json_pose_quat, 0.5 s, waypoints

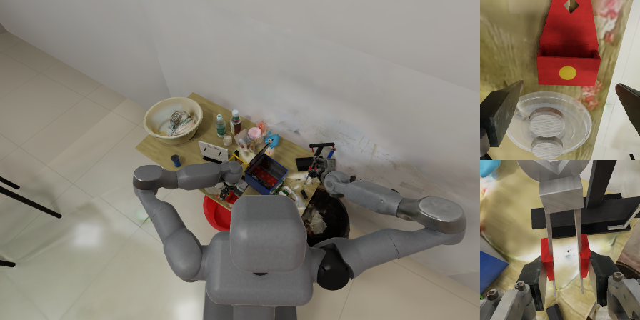R 508 -315 162, 61 6 -79, 10 -99 0, 37. L 413 136 55, 7 11 -99, -85 53 0, 84. Camera -101 48 1292, 51 2 -86, 2 -100 -1
{"right": {"position": [0.508, -0.315, 0.162], "rotation": [0.015, -0.945, -0.048, -0.322], "gripper": 0.037}, "left": {"position": [0.413, 0.136, 0.055], "rotation": [0.055, -0.484, 0.873, 0.031], "gripper": 0.084}}

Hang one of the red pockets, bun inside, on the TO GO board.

{"right": {"rotation": [0.015, -0.945, -0.048, -0.323], "gripper": 0.034}, "left": {"position": [0.415, 0.139, 0.016], "rotation": [0.054, -0.478, 0.876, 0.030]}}
